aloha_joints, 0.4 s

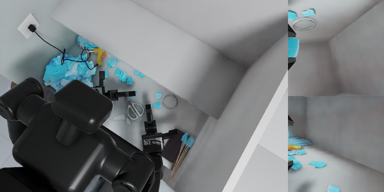R joints 39 -26 11 -113 -90 15 13, 290 -112 145, 77 61 -21, -10 -21 -97, 52. L joints 30 1 -5 -109 56 40 -20, 312 4 142, 64 -75 -16, -10 -29 95, 31. Camera 54 -233 1431, 21 13 -97, 54 -84 0
[0.520, 0.021, -0.079, -1.909, 0.982, 0.692, -0.358, 0.29, 0.673, -0.446, 0.191, -1.975, -1.568, 0.270, 0.230, 0.49]

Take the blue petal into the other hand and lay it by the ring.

[0.562, 0.028, -0.218, -1.853, 1.282, 0.522, -0.273, 0.00, 0.587, -0.414, 0.249, -1.811, -1.669, 0.369, 0.478, 0.50]
